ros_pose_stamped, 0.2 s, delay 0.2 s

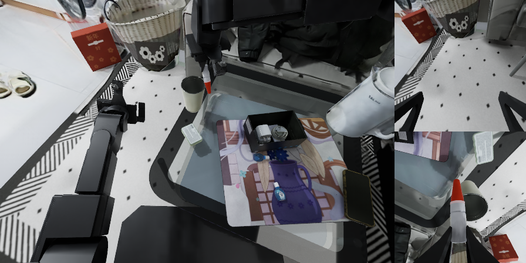R 635 4 228, 12 4 -99, -29 96 0, 16. L 611 279 72, 83 11 -54, 3 -99 -15, 99. Base. Camera 216 23 581, 50 0 -87, 2 -100 2
right_pose: {position: {x: 0.6353, y: 0.0040, z: 0.2278}, orientation: {x: -0.149, y: 0.987, z: 0.011, w: 0.060}}
right_gripper: {position: 0.0162}
left_pose: {position: {x: 0.6107, y: 0.2790, z: 0.0718}, orientation: {x: -0.877, y: 0.023, z: -0.474, w: 0.073}}
left_gripper: {position: 0.0993}
base: {forward: 0.0000, left: 0.0000, turn_left: 0.000}

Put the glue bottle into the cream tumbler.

right_pose: {position: {x: 0.6554, y: 0.0247, z: 0.2220}, orientation: {x: -0.191, y: 0.976, z: 0.020, w: 0.099}}
right_gripper: {position: 0.0093}
